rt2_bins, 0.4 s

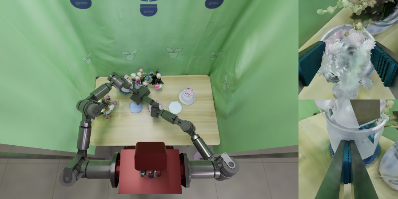R 576 152 90, 59 65 -48, 74 -68 -1, 0. L 627 184 130, 37 -18 -91, -63 -77 -10, 57. Camera 38 14 1246, 37 -1 -93, 0 -100 1

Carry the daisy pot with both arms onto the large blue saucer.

0 126 127 125 128 128 128 255 126 127 127 132 125 128 193
